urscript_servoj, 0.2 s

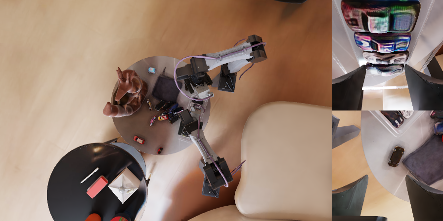R joints 23 81 66 -79 -19 -101, 195 -201 137, -19 28 -94, 84 55 0, 70. L joints -55 106 65 -51 1 41, 176 91 19, -4 2 -100, -99 11 4, 70. Camera 300 26 1290, 2 -4 -100, -99 -16 -1
servoj([0.4068, 1.4169, 1.1581, -1.3768, -0.3397, -1.7568]) # right
rq_move(50) # right
servoj([-0.9616, 1.8567, 1.1296, -0.8826, 0.0216, 0.7171]) # left
rq_move(49) # left

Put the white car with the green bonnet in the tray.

rq_move(49) # right
servoj([-0.9632, 1.7560, 1.1277, -0.9223, 0.0144, 0.7156]) # left
rq_move(48) # left
